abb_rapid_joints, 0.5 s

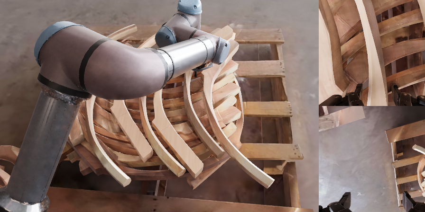R joints 45 -127 110 -94 -71 -42, 372 -362 642, 47 0 -88, -2 100 -2, 87. L joints 78 -40 69 -118 -90 -20, 779 279 206, 0 0 -100, -16 99 0, 53. Camera 6 13 1077, 53 28 -80, 39 -92 -7
T_ROB_R: MoveAbsJ [45.5,-126.6,110.0,-93.8,-71.1,-42.0], vmax, fine, tool0;
T_ROB_R: g_MoveTo 87.1;
T_ROB_L: MoveAbsJ [78.1,-39.9,68.8,-118.1,-90.3,-20.5], vmax, fine, tool0;
T_ROB_L: g_MoveTo 52.9;

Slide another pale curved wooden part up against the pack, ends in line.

T_ROB_L: MoveAbsJ [78.0,-40.2,69.1,-118.1,-89.9,-20.6], vmax, fine, tool0;
T_ROB_L: g_MoveTo 0.0;
